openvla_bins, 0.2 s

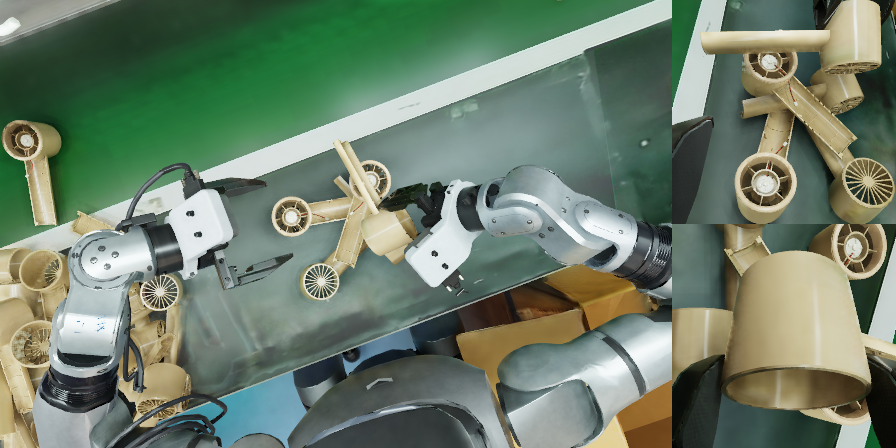R 81 -3 565, -61 12 78, -61 -70 -37, 57. L -74 -2 502, 83 -23 51, 35 93 -15, 82. Camera 699, 0 0 -100

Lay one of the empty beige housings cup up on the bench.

140 123 127 141 140 117 115 144 121 138 138 121 146 255
